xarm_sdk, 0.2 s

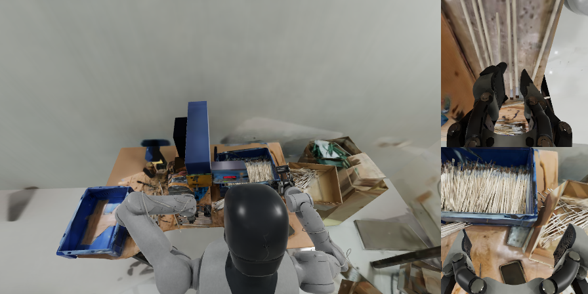R 465 -255 276, 83 9 -54, 13 -99 3, 121. L 338 260 27, 5 -1 -100, -100 -2 -5, 17. Camera -84 75 1235, 64 0 -77, -2 -100 -2
right.set_servo_cartesian([465.2, -254.6, 275.6, 176.5, -56.9, 10.5])
right.set_gripper_position(850)
left.set_servo_cartesian([337.5, 259.8, 27.0, -176.9, -0.4, -89.1])
left.set_gripper_position(118)

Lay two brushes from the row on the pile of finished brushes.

left.set_servo_cartesian([337.8, 259.7, 22.0, -177.3, 0.0, -89.1])
left.set_gripper_position(115)
